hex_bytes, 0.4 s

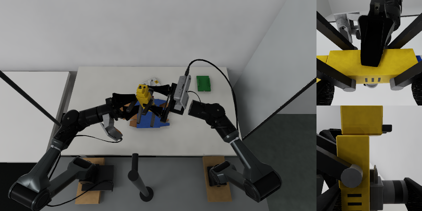R -27 565 342, -95 -5 29, 30 -15 94, 65. L -79 575 323, 96 -16 23, 14 98 10, 91. Camera 1014, 0 88 48, 100 0 0

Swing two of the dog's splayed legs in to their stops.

8017F37FD8008008008238347FB7FE81983C800052
